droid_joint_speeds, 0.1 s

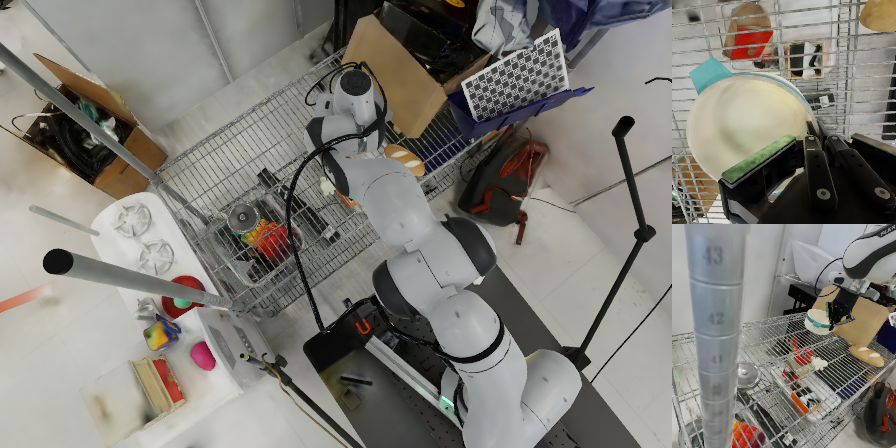R joints 9 56 -24 -76 27 131 -112, 753 -103 79, 9 1 -100, -100 0 -9, 6. Camera 313 212 1271, 19 -13 -97, -54 -84 0

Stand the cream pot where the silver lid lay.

[0.12, -0.14, 0.03, -0.24, -0.02, 0.10, -0.07, 1.00]
